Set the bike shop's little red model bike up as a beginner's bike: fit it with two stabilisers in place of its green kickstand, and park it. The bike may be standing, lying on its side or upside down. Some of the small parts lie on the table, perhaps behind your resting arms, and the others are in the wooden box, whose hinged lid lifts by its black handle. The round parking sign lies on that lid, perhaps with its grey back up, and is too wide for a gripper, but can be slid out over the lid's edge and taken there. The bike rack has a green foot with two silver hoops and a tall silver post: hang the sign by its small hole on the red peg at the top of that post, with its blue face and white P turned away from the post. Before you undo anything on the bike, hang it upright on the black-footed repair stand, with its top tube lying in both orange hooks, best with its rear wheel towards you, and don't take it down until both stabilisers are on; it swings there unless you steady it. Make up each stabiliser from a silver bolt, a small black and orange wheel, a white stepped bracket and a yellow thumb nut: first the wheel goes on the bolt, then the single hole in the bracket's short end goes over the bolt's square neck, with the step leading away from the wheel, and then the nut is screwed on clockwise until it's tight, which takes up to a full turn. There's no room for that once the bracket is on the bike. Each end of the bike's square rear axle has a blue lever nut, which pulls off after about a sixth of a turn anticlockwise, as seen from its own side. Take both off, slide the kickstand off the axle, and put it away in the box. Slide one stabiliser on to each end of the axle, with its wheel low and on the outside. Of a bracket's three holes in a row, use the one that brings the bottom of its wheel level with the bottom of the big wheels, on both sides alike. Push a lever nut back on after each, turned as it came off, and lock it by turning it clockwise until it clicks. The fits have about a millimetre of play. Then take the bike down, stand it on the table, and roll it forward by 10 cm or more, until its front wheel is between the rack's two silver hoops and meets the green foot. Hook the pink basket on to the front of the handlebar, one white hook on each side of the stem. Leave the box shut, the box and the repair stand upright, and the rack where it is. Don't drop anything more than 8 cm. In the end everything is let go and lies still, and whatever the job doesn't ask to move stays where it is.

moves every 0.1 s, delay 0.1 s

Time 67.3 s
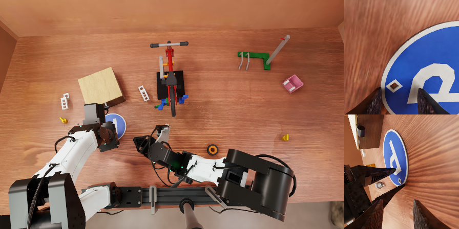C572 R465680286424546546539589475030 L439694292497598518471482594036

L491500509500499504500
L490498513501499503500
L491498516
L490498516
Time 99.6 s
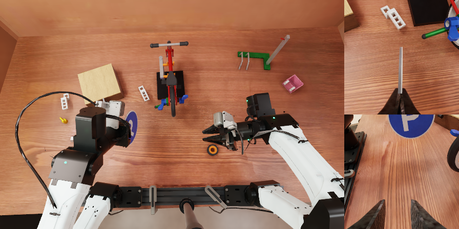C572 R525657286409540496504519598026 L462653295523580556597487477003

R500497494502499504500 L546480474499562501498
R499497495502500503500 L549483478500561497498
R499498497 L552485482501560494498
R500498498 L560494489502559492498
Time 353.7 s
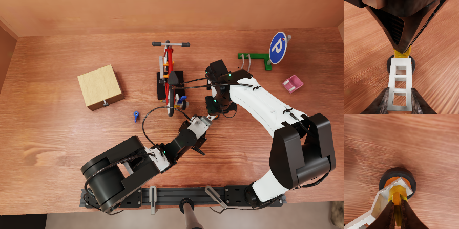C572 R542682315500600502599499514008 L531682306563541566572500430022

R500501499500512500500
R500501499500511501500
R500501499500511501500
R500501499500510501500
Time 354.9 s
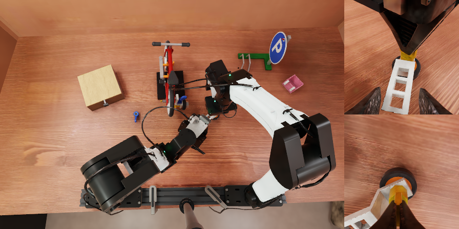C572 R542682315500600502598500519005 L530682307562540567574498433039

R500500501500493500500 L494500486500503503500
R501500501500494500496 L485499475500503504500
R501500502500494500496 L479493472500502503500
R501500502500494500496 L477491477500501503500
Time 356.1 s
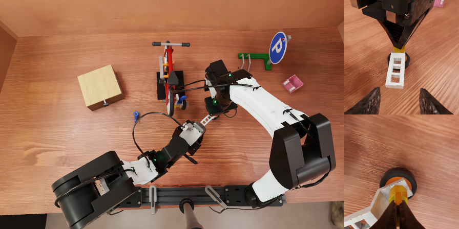C572 R542682316500600502597499526005 L525675299565539565572498430039

L497505500
L497504500
L498504501
L499503500
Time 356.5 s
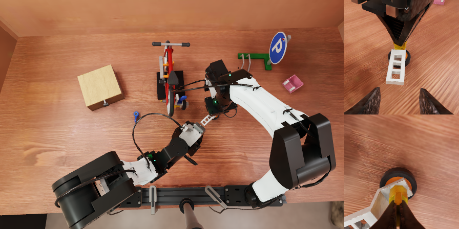C572 R542682316500600502597500526005 L525676298564539566572499430039

L499503500
L499503500
L500502500
hold
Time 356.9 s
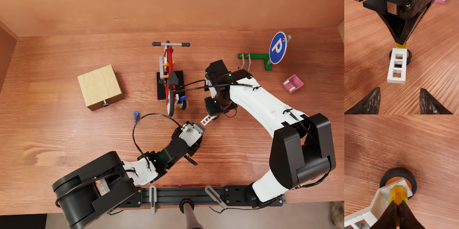C572 R542682316500600502597500526005 L524677298564540566572500431039

hold
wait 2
R500490501 L498480494501500503500
R500480501 L496461487503499506500
R492457503502500508496 L487429493490496488500
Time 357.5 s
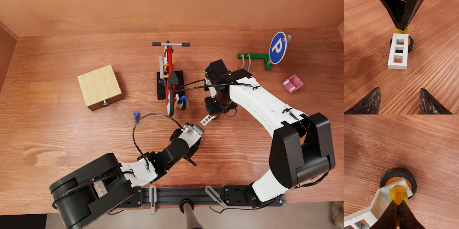C572 R542682315500600501597499526005 L522680295560549564572503430039

R482436507505500517496 L479410503476491470500
R472414512510501528496 L471407513466487460500
R465398513514501536496 L471410513463488457500
R461389513515502541496 L472416511463490458500
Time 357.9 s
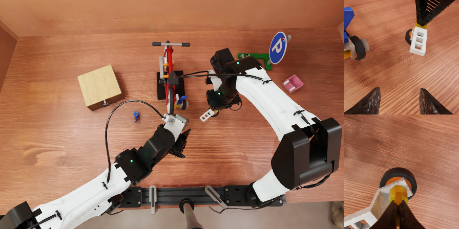C572 R539668316487599499597513522005 L508661296558556560580477444039

R460388510514503543496 L471419509464492459500
R450394508512504545496 L470420510465492460500
R441397506510506547496 L468420510466492461500
R431412506507508548496 L467420512467492461500
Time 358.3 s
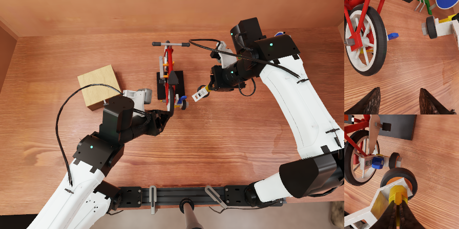C572 R528640324451586512586546520005 L492643302564559549573435482039

R429424505503509548496 L465421514469491461500
R431439497500506543496 L468423517469489460500
R440455489496503537496 L470423520469488460500
R459461489498502528496 L483429528466488460500
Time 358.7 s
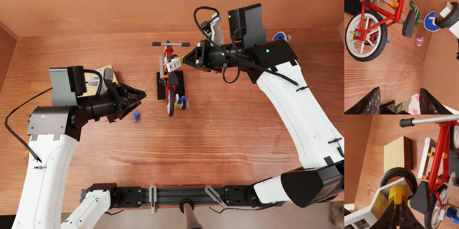C572 R506620335420552530559577524005 L477625308574554539545416530039

R476461490501501520496 L493434536466488459500
R490466487501500513496 L515445537472492464500
R496472484501499508496 L530454535477496468500
R497479481501498505496 L532466523484499475500
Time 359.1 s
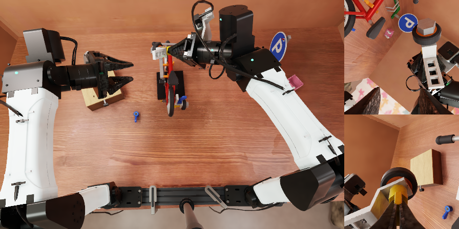C572 R498614338413536533544587521005 L475610324586537536509421560039

R498479482503498504496 L528476510486502481500
R498479482504497503496 L515484500488501487500
R498479482504497503496 L508491497491502491500
R498480484504497503496 L505493496495502494500
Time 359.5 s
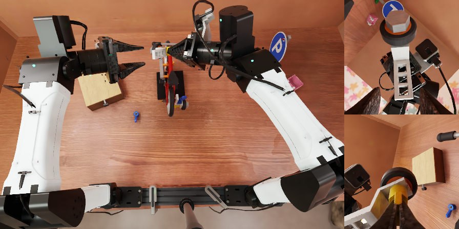C572 R497613336412535533543588521005 L482606327590529534499426567039

R499486489503498502496 L504494496498502495500
R500495495 L504494496499503496500
R500502499 L503494496499503496500
R500504501 L503494496500503497500
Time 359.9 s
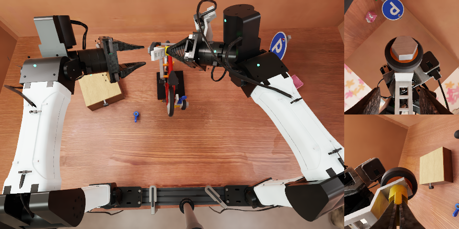C572 R497608333411532532540588525005 L482606327590528533497428569039

R500502501 L502495497500502498500
R500501501 L501497498
R500501501 L501498499
hold
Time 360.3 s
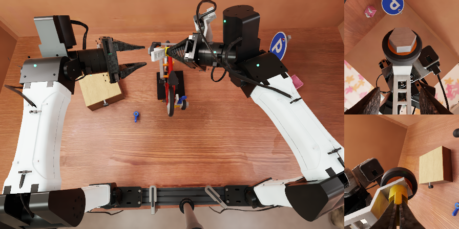C572 R497609333411532532541588524005 L483605327592526531497428569039

R500501502
R500501501
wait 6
L505501505498498500500
L511504509496497500500
L516506511496497500500
L517511511495497500500
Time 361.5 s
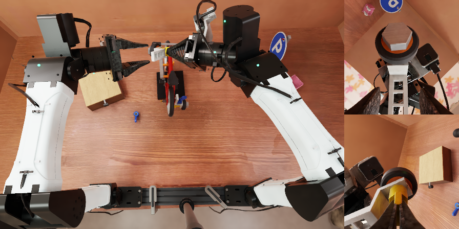C572 R497609333411532532541588524005 L486603327592525530497427568039

L514515510494496500500
L512518509494496501500
L510517507495497501500
L511514506497499500500
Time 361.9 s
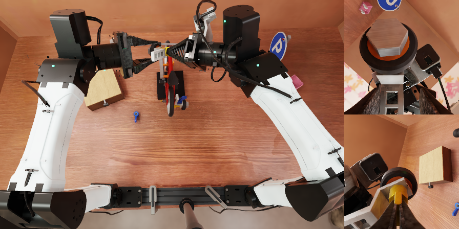C572 R497609333411532532541588524005 L492603329592524530497427568039

L506514505497499500500
L502514504496498501500
L499514505496498501500
L499513505497498501500
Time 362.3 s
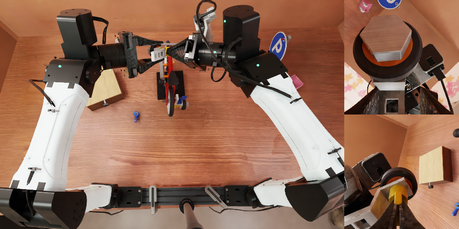C572 R497609333411532532541588524005 L494604329593523529497427569039

L498513505497498501500
L498512504498498501500
L499510503
L499506503
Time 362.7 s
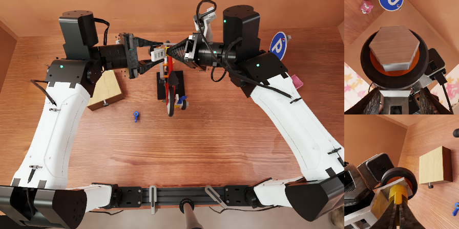C572 R497609333411532532541588524005 L494606330592524530496429570039

L499503502
hold
hold
L500500500500500500466
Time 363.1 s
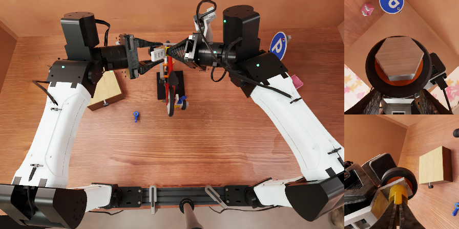C572 R497609333411532532541588524005 L494607331592525530496429570039

L500500500500500500466
L500499500500500500485
L500499500500500500485
L500499500500500500485
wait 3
R500501501500500500518
R499501501500500500518
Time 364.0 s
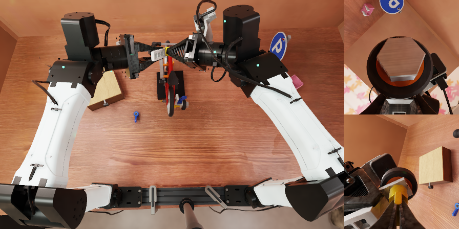C572 R497609333411532532541588525009 L494607331592525530496429570021

R500501501500500500513
L500498499
R512497498 L500498499
R525495496 L500498499
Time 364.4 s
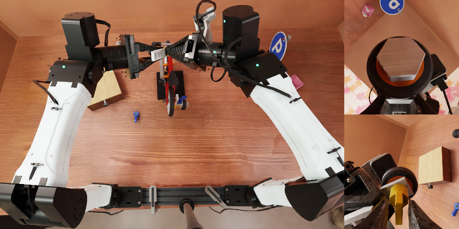C572 R497609333411532532541588525022 L494608331592525531496429571021

R533492492501501499500 L500498499
R536486489 L500498499
R538497483510513490519 L484513505498495510490
R537512480516523481519 L467528512496489520490
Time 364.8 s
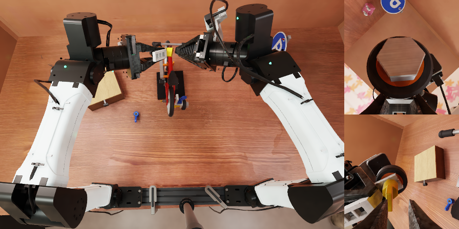C572 R505609332413535534544587523027 L494609330592527529497432573021

R531528469521531472509 L453548519492485528490
R527536465525536468500 L447562521488484533490
R523546465526537468500 L456579509479486533490
R523553469526539469500 L464589501474487531490
